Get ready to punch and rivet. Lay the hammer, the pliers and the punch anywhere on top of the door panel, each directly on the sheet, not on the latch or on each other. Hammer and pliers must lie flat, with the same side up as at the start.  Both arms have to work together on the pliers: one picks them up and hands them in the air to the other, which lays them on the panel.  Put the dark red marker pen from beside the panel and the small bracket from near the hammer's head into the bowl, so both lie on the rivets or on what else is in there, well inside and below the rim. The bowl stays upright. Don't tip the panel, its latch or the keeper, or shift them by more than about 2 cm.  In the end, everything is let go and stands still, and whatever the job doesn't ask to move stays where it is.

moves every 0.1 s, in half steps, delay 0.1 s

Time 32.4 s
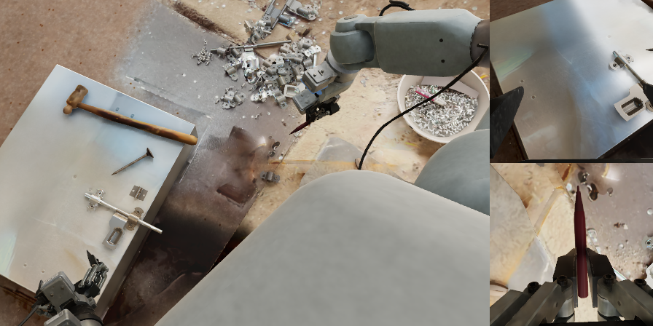C572 R542774370482598488447501585009e610639340 L411744279454558567582498557101e498689156

R573494509500526500492
R575496513500526500492
R576498512501526498492
R578500513501526498492
R579502512500524497492
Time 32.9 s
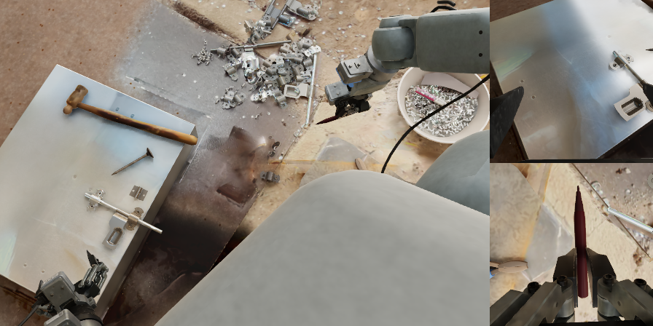C572 R560772372479598493469500595009e617630336 L411744279454558567582498557101e498689156

R581504513500524497492
R579502514501526498492
R581502513500526497492
R582504511500526497492
R581504513501526498492
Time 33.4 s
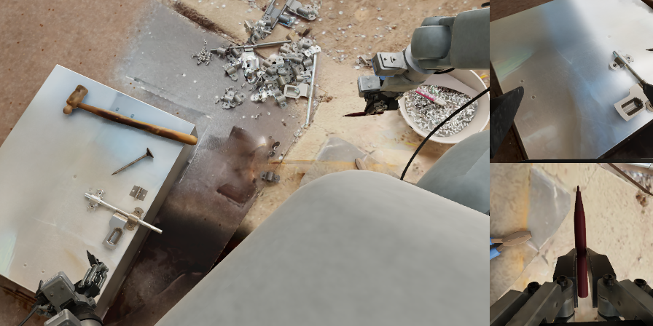C572 R578772375478597497491501600009e620623335 L411744279454558567582498557101e498689156

R582502511500524497492
R582502514500524497492
R582502517501526498492
R582502514501526496492
R583502513501526496492
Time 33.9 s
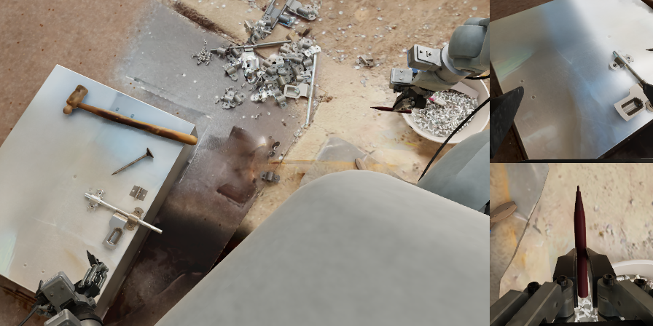C572 R596773378478597502515501599009e621620334 L411744279454558567582498557101e498689156

R582500514501524498492
R586500512500524497492
R585508514501524496492
R581518513503524497492
R578522510500522497492
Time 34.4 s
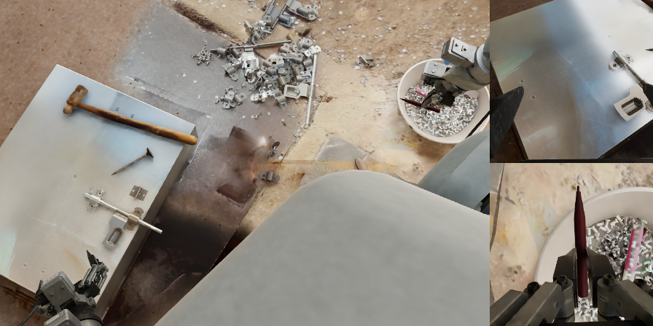C572 R614774381479597508536500593009e621621334 L411744279454558567582498557101e498689156

R563532509500514497492
R545538512501508498492
R532538506500506500492
R523520506e505530488
R518514507e505522488
